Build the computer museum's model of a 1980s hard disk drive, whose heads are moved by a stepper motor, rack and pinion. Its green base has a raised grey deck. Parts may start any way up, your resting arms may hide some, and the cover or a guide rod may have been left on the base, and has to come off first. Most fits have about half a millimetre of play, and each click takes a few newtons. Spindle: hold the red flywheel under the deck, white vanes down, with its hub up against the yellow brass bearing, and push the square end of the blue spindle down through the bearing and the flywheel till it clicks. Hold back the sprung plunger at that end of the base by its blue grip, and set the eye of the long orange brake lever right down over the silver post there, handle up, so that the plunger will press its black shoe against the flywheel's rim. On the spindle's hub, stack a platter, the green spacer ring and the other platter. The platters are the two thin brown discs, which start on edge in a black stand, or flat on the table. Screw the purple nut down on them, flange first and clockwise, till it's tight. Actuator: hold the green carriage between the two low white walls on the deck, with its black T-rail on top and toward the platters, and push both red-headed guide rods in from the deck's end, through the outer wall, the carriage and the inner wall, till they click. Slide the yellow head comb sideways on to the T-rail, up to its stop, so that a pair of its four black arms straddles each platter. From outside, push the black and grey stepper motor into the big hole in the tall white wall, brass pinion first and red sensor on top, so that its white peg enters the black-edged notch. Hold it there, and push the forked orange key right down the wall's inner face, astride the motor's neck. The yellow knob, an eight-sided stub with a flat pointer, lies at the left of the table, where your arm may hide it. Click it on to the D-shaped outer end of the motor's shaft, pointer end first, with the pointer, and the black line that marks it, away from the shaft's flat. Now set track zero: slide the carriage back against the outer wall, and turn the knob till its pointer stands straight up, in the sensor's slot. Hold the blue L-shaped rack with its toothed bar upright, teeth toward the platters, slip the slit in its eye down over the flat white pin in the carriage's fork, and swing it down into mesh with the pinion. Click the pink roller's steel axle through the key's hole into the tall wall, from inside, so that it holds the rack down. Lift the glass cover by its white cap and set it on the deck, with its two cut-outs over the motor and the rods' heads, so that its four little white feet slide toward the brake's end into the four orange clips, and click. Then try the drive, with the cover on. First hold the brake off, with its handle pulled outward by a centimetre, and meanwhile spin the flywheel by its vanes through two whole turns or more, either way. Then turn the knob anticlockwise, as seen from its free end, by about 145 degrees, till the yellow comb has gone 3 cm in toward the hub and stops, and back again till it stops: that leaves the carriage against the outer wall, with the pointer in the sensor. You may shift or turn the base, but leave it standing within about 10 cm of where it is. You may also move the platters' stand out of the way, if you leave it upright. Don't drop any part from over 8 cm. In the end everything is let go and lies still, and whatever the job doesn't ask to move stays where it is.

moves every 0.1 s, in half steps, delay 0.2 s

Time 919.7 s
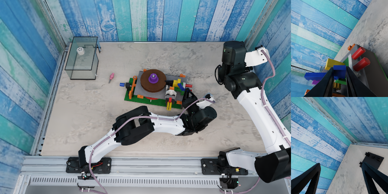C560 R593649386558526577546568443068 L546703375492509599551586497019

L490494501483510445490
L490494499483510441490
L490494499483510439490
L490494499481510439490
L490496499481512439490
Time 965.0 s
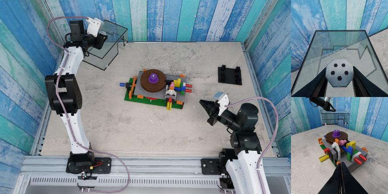C560 R552686350431519570571501570000 L442683446539548578588505453037

L586466456492538500490
L587472448490540499490
L593470443490544499490
L581474448490538497490
L583472442490540497490
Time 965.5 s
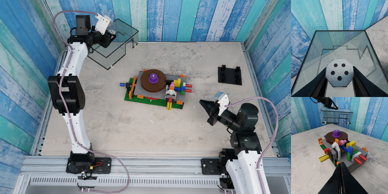C560 R552686350431519570571501570000 L455678442551550570579506438037

L583472434488540497490
L588470428488544497490
L575474434490538495490
L576472428488540495490
L576472420488542495490
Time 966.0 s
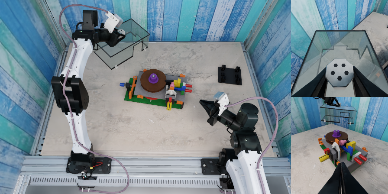C560 R552686350431519570571501570000 L469672436562551560566507425037

L581464412488544495490
L570468419490538493490
L571470413488540493490
L567470407486542493490
L569458399486544493490
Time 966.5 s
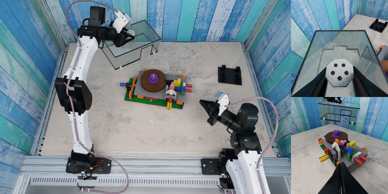C560 R552686350431519570571501570000 L481667428571552548552508415037

L559462411488538491490
L561468403484540491490
L559476397482542491490
L562468387482544491490
L551470398484538491490
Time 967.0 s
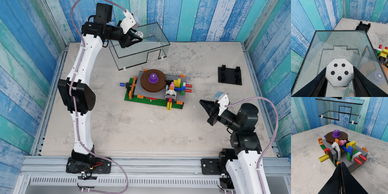C560 R552686350431519570571501570000 L490661419578551536537508408037

L559482397483542489490
L563494397481546489490
L565498397481548489490
L571508400481550487490
L567516403481548487490
